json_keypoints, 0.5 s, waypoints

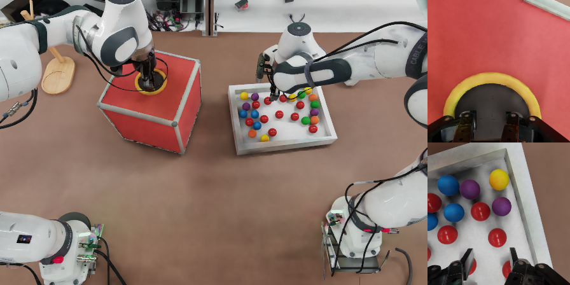R 510 -297 111, 0 0 -100, 97 -25 0, 51. L 482 179 261, -1 1 -100, 100 4 -1, 34. Camera -73 23 1027, 38 -5 -92, -9 -100 2
{"right": {"points": [510.3, -297.0, 230.6, 476.3, -288.3, 110.6, 544.6, -306.2, 110.7]}, "left": {"points": [484.2, 178.2, 381.3, 509.3, 180.3, 260.9, 455.6, 177.9, 261.7]}}

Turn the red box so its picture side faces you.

{"right": {"points": [510.4, -297.1, 230.6, 476.8, -288.2, 110.6, 544.3, -306.0, 110.7]}, "left": {"points": [482.7, 178.3, 380.4, 531.1, 180.4, 260.4, 434.5, 176.1, 260.3]}}
